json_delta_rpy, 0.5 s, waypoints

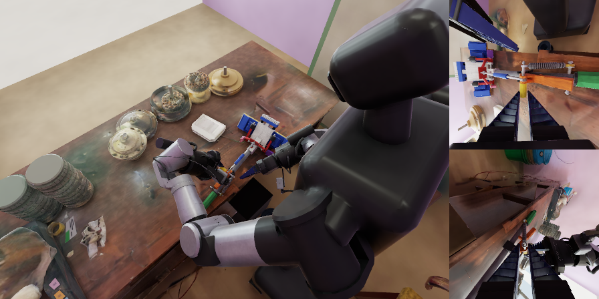R 265 50 77, 37 78 -50, -2 55 84, 20. L 358 78 70, -23 -57 -79, -10 82 -56, 18. Camera 49 386 910, 37 -39 -85, -72 -69 0

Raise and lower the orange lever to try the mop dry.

{"right": {"position": {"x": 5.9, "y": -34.2, "z": 23.8}, "rotation": {"roll": -11.6, "pitch": -4.0, "yaw": 17.7}, "grip": 0.18}, "left": {"position": {"x": 8.6, "y": 22.5, "z": 30.6}, "rotation": {"roll": 0.0, "pitch": 0.2, "yaw": -0.5}, "grip": 0.25}}
